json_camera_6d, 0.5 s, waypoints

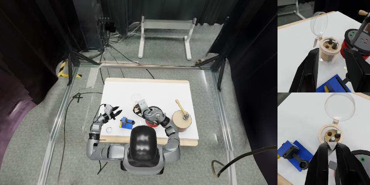R 10 108 1077, -37 -23 90, 87 -42 25, 11. L -136 117 1082, 73 -41 55, 68 54 -50, 34. Camera 1224, 0 -50 -87
{"right": {"position": [0.010, 0.108, 1.077], "rotation": [-0.317, -0.877, -0.360, 0.872, -0.419, 0.253], "gripper": 0.011}, "left": {"position": [-0.136, 0.117, 1.082], "rotation": [0.087, -0.739, -0.668, 0.677, 0.536, -0.504], "gripper": 0.034}}

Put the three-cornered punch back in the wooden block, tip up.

{"right": {"position": [-0.028, 0.055, 1.118], "rotation": [-0.342, -0.878, -0.336, 0.866, -0.433, 0.249], "gripper": 0.000}, "left": {"position": [-0.136, 0.117, 1.082], "rotation": [0.087, -0.739, -0.668, 0.677, 0.536, -0.505], "gripper": 0.034}}
